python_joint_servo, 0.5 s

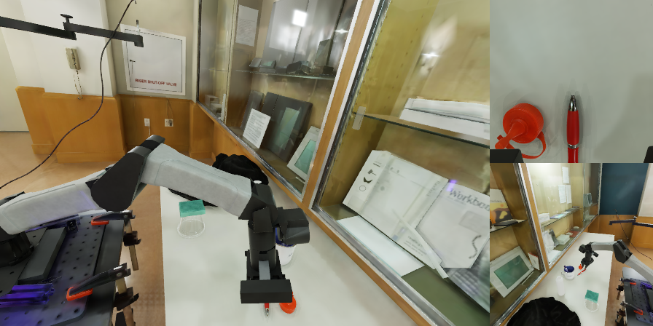R joints -23 156 138 -60 7 93, 525 -204 60, 12 -19 -97, -88 44 -20, 27. Camera 283 -463 527, 43 80 -41, 90 -42 13
arm.servo_j([-0.410, 2.725, 2.403, -1.055, 0.122, 1.621])
arm.gripper.move(0.027)

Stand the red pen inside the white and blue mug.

arm.servo_j([-0.431, 2.779, 2.385, -0.956, 0.119, 1.609])
arm.gripper.move(0.028)
